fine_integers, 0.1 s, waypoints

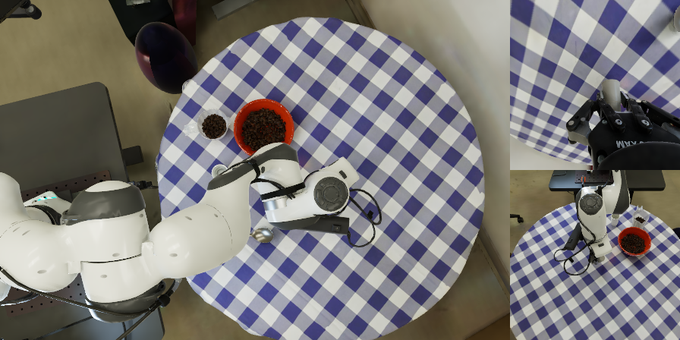R 675 -59 47, 6 5 -100, -93 37 -3, 40. Camera 512 -52 1332, 1 6 -100, 97 -25 0
67522,-5855,4698,-17282,25351,138,4032

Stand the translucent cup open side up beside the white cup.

66868,-8384,5230,-19864,27724,-4774,3971
